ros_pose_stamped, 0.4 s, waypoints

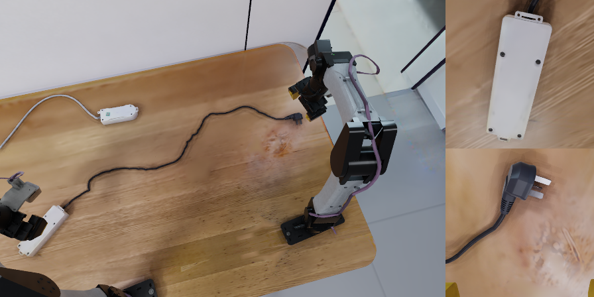R 343 -414 146, 10 3 -99, -98 -16 -11, 69. L 300 466 156, 9 -1 -100, -68 -73 -6, 89. Camera 8 -5 942, 34 -13 -93, -36 -93 0
right_pose: {position: {x: 0.3433, y: -0.4140, z: 0.1463}, orientation: {x: -0.761, y: 0.646, z: -0.030, w: 0.044}}
right_gripper: {position: 0.0689}
left_pose: {position: {x: 0.3001, y: 0.4658, z: 0.1561}, orientation: {x: -0.930, y: 0.366, z: -0.044, w: 0.014}}
left_gripper: {position: 0.0890}

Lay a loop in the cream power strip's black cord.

right_pose: {position: {x: 0.3576, y: -0.4342, z: 0.1075}, orientation: {x: -0.610, y: 0.792, z: 0.005, w: -0.001}}
right_gripper: {position: 0.0684}
left_pose: {position: {x: 0.3025, y: 0.4937, z: 0.1192}, orientation: {x: -0.879, y: 0.476, z: 0.005, w: -0.003}}
left_gripper: {position: 0.0884}
